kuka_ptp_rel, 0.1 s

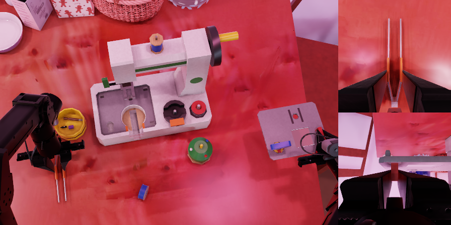R joints -45 63 37 -18 -43 -34, 287 -417 170, 85 14 -51, -16 99 0, 8. L joints -9 114 72 -69 7 -16, 256 248 19, -38 -7 -92, -16 99 -1, 24. Camera -13 -43 1106, 36 -1 -93, -3 -100 0

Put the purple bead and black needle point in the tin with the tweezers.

R: GRIP(0.0)
L: GRIP(22.2)
